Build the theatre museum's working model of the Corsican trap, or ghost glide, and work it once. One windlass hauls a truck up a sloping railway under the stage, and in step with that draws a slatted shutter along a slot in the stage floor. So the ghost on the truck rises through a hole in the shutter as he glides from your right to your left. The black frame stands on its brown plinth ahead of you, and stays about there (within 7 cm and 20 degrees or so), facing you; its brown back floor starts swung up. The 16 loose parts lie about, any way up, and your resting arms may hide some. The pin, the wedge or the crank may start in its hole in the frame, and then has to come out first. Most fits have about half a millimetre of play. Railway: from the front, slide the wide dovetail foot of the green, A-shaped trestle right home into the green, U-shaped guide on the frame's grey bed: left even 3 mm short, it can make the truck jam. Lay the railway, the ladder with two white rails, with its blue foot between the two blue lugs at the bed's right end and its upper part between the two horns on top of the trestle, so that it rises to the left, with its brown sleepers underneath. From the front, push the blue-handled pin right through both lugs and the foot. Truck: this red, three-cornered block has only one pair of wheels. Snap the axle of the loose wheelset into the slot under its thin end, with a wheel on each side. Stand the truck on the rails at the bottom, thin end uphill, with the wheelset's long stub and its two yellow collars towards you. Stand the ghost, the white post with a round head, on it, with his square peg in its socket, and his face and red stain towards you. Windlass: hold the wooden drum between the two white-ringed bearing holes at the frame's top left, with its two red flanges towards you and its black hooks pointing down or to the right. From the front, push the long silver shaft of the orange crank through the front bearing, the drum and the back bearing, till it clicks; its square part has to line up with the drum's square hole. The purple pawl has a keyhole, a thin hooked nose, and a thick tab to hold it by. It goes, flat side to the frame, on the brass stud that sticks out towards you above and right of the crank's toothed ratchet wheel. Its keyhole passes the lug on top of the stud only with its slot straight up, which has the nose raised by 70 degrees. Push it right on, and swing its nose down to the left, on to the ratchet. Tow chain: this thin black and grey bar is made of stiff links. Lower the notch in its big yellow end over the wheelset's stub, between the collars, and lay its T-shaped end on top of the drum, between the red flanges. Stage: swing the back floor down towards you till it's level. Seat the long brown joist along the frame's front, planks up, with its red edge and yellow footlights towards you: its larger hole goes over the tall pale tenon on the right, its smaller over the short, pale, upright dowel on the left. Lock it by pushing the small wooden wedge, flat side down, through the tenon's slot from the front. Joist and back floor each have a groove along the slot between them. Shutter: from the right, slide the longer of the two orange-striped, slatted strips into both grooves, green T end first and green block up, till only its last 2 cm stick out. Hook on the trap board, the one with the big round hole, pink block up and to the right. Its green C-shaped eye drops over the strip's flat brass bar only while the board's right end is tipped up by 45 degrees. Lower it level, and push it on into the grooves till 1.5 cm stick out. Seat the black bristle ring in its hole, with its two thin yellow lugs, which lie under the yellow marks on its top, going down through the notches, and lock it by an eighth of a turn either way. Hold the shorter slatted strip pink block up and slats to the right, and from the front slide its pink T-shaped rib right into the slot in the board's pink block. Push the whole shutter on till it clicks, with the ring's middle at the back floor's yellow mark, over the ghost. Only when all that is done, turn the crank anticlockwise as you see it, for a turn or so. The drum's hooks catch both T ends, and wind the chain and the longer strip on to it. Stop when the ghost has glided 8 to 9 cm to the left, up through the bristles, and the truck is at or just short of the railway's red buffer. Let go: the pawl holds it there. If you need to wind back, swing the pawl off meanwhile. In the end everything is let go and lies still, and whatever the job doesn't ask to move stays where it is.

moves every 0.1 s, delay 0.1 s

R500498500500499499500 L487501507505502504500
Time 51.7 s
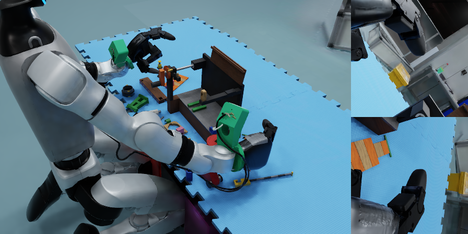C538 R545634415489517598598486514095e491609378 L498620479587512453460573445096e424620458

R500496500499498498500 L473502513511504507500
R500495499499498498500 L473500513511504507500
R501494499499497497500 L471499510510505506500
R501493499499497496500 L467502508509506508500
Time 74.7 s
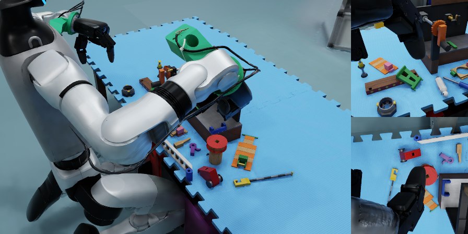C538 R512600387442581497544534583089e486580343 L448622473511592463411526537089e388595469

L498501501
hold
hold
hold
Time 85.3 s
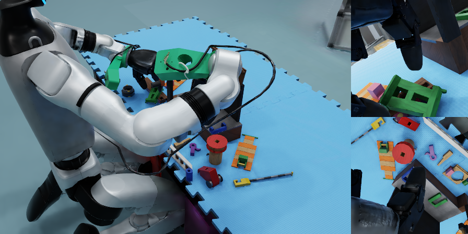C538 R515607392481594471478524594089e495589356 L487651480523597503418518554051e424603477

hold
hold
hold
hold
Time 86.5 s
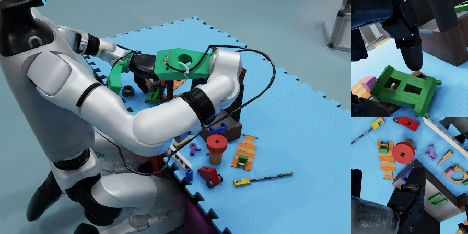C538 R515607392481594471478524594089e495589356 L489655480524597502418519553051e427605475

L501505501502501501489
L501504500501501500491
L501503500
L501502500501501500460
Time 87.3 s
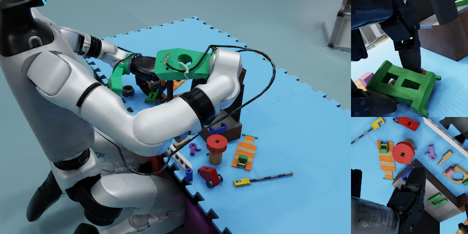C538 R515607392481594471478524594089e495589356 L489657480524597502417519553034e429605475

hold
hold
hold
hold
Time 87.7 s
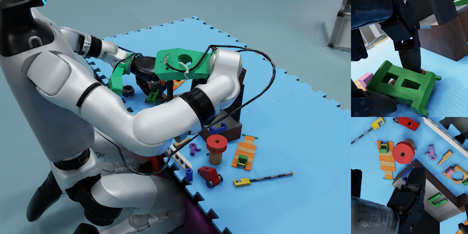C538 R515607392481594471478524594089e495589356 L489657480523597503418518554034e428605475

R504503510499506494460 L500493499
R509506520497511489460 L499486499
R514507526498515483460 L505476499497497496490
R516507525499515481460 L512470500494493493490
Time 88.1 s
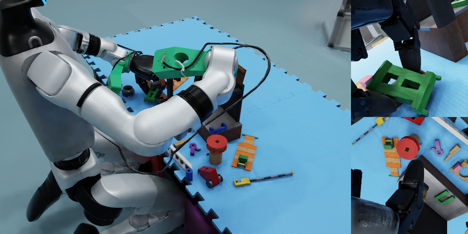C538 R517609397489595471488528595057e495590357 L489654480522597504418517554034e427604476

R518503523502513479472 L518466500491490490490
R518502522504511479483 L521464501489488488490
R517500522506509478493 L520465501489488488490
R516499522507508478500 L518466502489488488490
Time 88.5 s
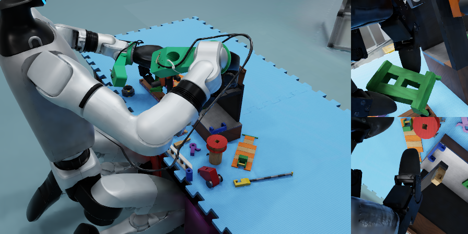C538 R523609406509596475507525597030e495592359 L495643479532595497415531543034e425604476

R513497523508506478500 L515468501489490490490
R512495523509504478500 L513469502489491490490
R510493522510503478500 L511469502489492491490
R508490521511502478500 L510469501488492491490
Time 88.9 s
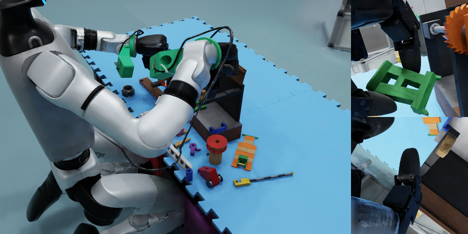C538 R526609413528594483515514598030e495595361 L499635479541591491415542531034e424604476

R505488521513500479500 L509469500488492491490
R503485521514499479500 L508469500488493491490
R501483520514498479500 L507469499488494492490
R499481519514498479500 L506470498487495492490
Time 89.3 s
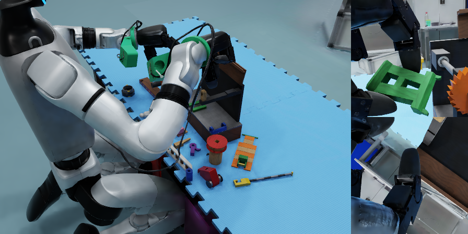C538 R527605421552585498515493599030e494600363 L502625479550585482417553517034e423605476

R496480518515497480500 L505469495486495492490
R493479517515497481500 L504468494485496492490
R491478515516496481500 L502463491483497491490
R489477515516495481500 L501460489480498490490
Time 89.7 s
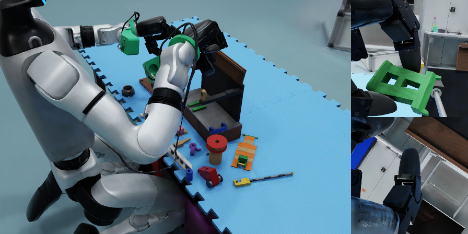C538 R526600427567573513508476597030e493603364 L504617477556578473420559506034e423605475

R486476513517495482500 L499459487479499491490
R484475512517494483500 L497460487479500491490
R483475510516494483500 L495465487481502493490
R482476509515494484500 L495468487483503493490
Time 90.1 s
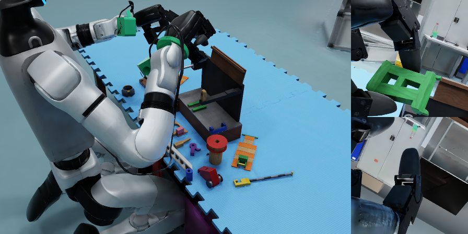C538 R521593432578554530495458590030e490607365 L503604472562565456425566490034e422607475

R481479507514494485500 L495471485484503494490
R481482505514494487500 L496474483484504495490
R480483505513494487500 L498477480485505497490
R479484505513494487500 L500479478485506498490
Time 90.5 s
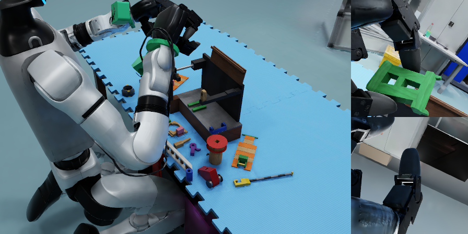C538 R515586435583533545479444580030e488610367 L502594465563550440428567480034e423608473

R479487504511494488500 L502481476486506498490
R479489504510494488500 L502484476487506499490
R479492504509493489500 L502489479490505500490
R479494505508493489500 L502492481492504500490
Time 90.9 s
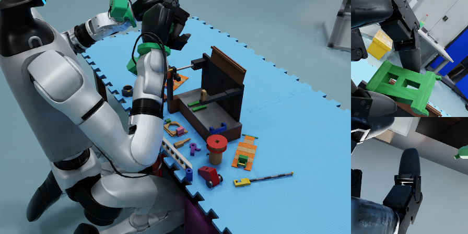C538 R509582437583516554465439571030e486612368 L503589457559539429427564475034e427610472

R479497505507493490500 L502496488496502500490
R479499506506493489500 L501497495
R480503507504493490500
R481506508503494490500
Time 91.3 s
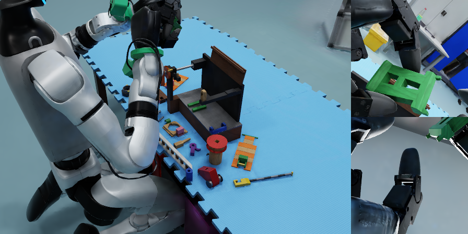C538 R503581440579502562452440564030e485614368 L504588454557537427426562474034e428610471

R483509508501494491500
R485510507500495492500e503497498
R487510506499496493500e505495497
R489510505499496495500
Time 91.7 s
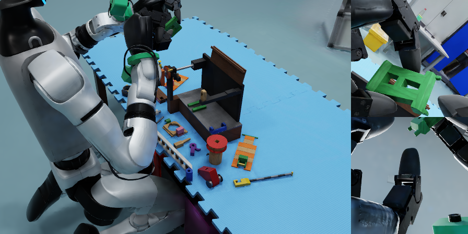C538 R499584442575495566442445561030e484614368 L504588454557536427427563474034e428610471

R491509504500497496500
R493506503500498497500
R494505502500498497500
R493506502499498497500e505495498
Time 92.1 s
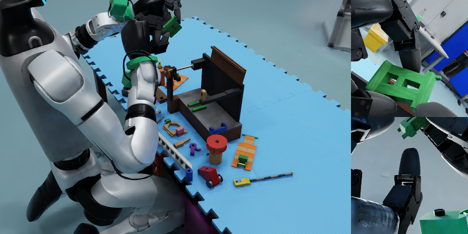C538 R498586443573493568439448560030e485613368 L504588454557536427427563474034e428610471

R493507503499498497500e506494498
R493507502499498497500
R495505501
R496501500
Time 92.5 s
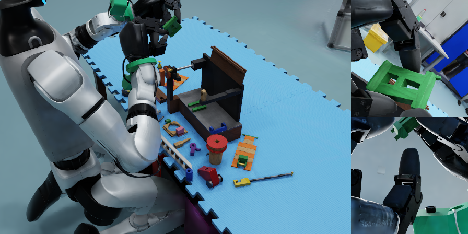C538 R496588444571492570436451559030e487612368 L504588454558536427427563474034e428610471

R497500500
R497500500
R497500500
R498499500
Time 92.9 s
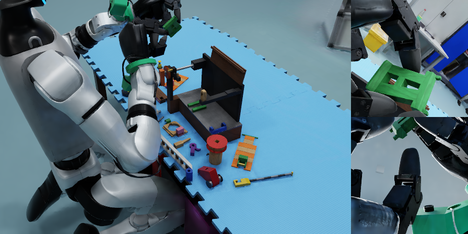C538 R496588444571491570436451559030e487612368 L504588454558536427427563474034e428610471

hold
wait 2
R504500504
R508500508
R509501508
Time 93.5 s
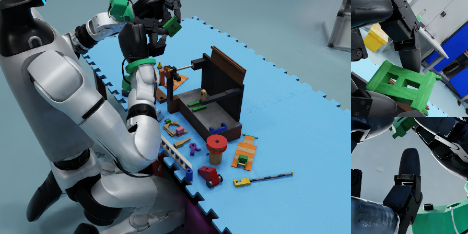C538 R496588445571490570435452559030e487612369 L504588454558536427427563474034e428610471

R510501508
R509499507e510490506
R509499507e511489505
R508501506
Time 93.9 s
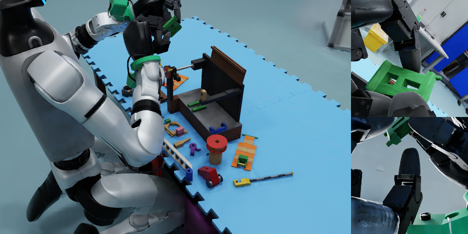C538 R499587448570489570434452558030e489610371 L504588454558536427427563474034e428610471

R508502506499501503500
R507500505
R506499504500500501488
R505499503500500501488e507491502
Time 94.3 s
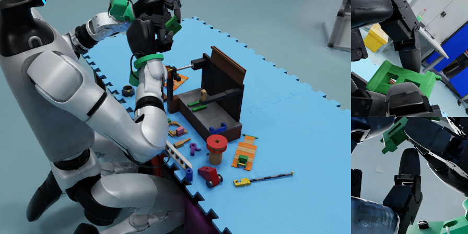C538 R500588450571491570436451559028e491608372 L504588454558536427427563474034e428610471

R505499502500500501491e508490502
R504500502
R504501501500501501482
R504499501500501500482
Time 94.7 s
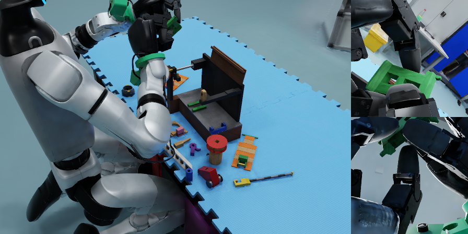C538 R501588450570491570435451559016e492607373 L504587454558536427427563474034e428610471

R503498500500500500489
R502498500500500500493
R502498500500500500493
R502498500500501500493
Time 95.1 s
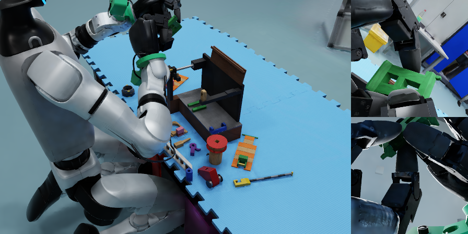C538 R501588450571491570436451559011e492606373 L504587454558536427427563473034e428610471

R501498500
hold
hold
hold
L500501499500501500514
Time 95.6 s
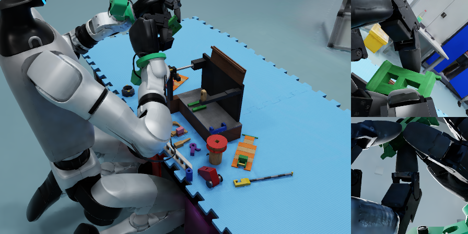C538 R501588450571492570436451559011e492606373 L504587454558536427427563473034e428610471

L499501499500501500511
L499501499500501500509
L500501499500500500505
hold
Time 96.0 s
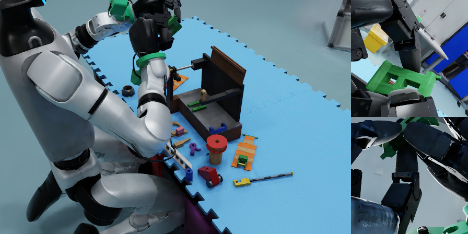C538 R501588450571492570436451559011e492606373 L504587454558536427427563473035e428610471

hold
hold
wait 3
L495506512498501502519
L490512526497501504519
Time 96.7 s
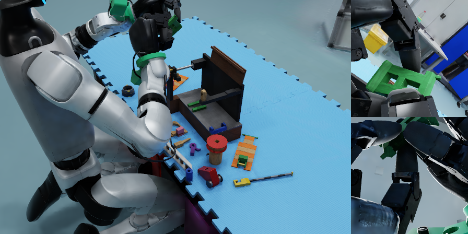C538 R501588450571492570436451559011e492606373 L503588454558536427427564474039e427610471

L491510525497500504516
R507509497496502501493 L496519525496498505511
R510521495490503502493 L499526519496500504508
R513530494486504503493e504492488 L501535523495500506506
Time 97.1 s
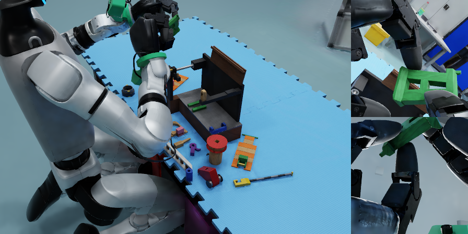C538 R502588450572493569437452561011e493606372 L501593460553536423423559475049e424611471

R513534493485504505493e503492487 L499539523495499507505
R511539493483503506493 L496536517496501505500
R510539493484504507493 L494536515496501504500
R510539492483504506493 L493535513496501504500
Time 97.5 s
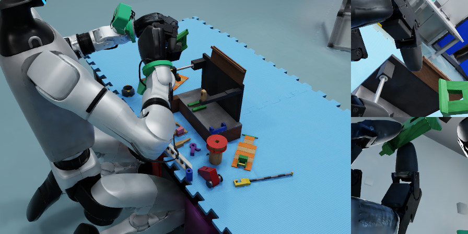C538 R508597446577506564443460572011e493603368 L500609466548537420417549473051e422613469

R509539491483503506493 L491536511496501505500
R507532491486502505493 L492528508497501504500
R505531492487502506493 L490528506497501504500
R504531492487502506493 L488531505497501504500
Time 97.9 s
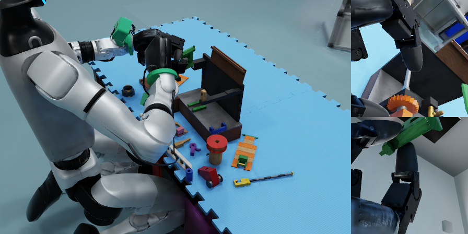C538 R511606443579517559448468579011e493602365 L496621468543536417413542473051e422614468

R502526494489501505493 L491523504498501503500
R500528495489501505493 L491522502498501503500
R499532495488501506493 L489524501498501504500
R497540495485501508493 L486528498497502504500
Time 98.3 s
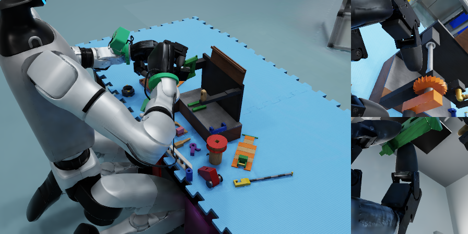C538 R513612441580525554452474584011e493602364 L492631468539535415410536474051e421615466

R493543497484500509493 L485530496496502505500
R490544498483500509493 L486529491496503505500
R489543499483500509493 L487528488496504505500
R491533499487499507493 L492518492498503503500
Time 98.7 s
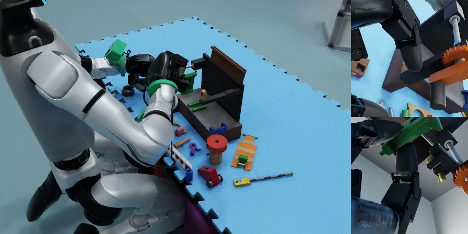C538 R511622440579539548455483588011e492604365 L487641464532533411407529477051e422617464

R491531500488499506493 L493514493498502503500
R490530500488499506493 L495511493498502502500
R490527500489498505493e502500507 L497509493498502502500
R491524501489498504493e502499507 L498506497
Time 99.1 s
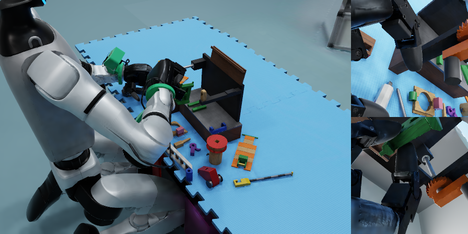C538 R510629441577547543456490589011e492605367 L485645461528531409405525480051e423618463

R492523501490499504493
R493522501490500504493 L501499502
R493520500491499504493 L501499502
R494516500493498503493 L501499502
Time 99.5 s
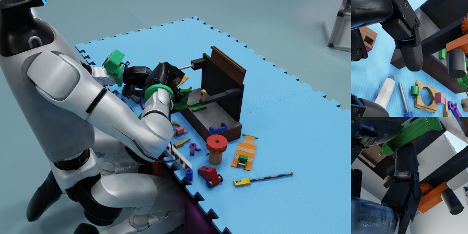C538 R509633442576552539457495590011e493605369 L484646461527531409405524480051e423618463

R494516500493498503493 L501499502
R493516500493498503493 L502499502
R493516500492498503493 L501499502
R493516500493499503493
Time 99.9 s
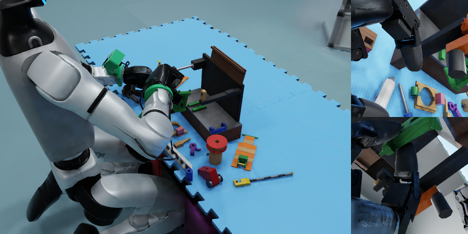C538 R508636443575555537457498590011e493605371 L485646461527532409405525480051e423618463

R494513499494499502493
R494511498495498502493
R495509497496498502493
R495508498497498502493
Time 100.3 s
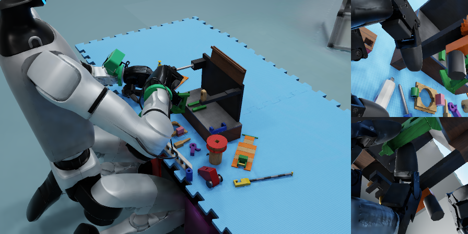C538 R508637444575556536457500590011e493606371 L485646461527531409405525480051e423618463

R496508498497498502493
R496508498497498502493
R496507498497499501493
R497504498
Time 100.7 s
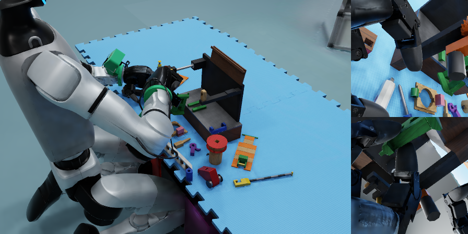C538 R507638443574557536456501590011e493606371 L485646461528531409405525480051e423618463

R498502499
R498501500
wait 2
R500499495502503505493
R502498490504507509493
